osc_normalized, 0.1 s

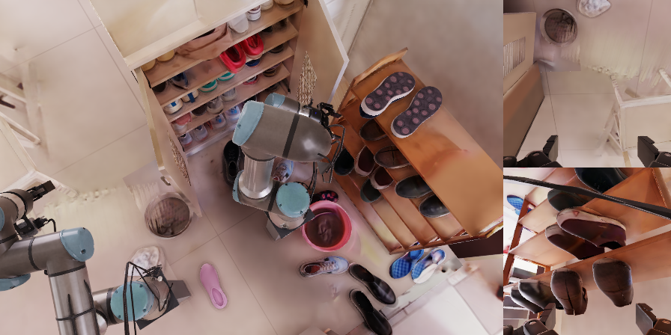R 150 -634 701, -54 -69 -48, 79 -61 0, 87. L 379 356 986, 47 -1 -88, 2 100 0, 87. Camera -148 -45 1979, 25 -16 -95, -53 -85 0

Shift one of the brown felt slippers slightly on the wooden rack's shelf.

[-0.005, 0.001, -0.003, 0.000, 0.000, 0.000, -1.00, 0.000, 0.000, 0.000, 0.000, 0.000, 0.000, -0.99]
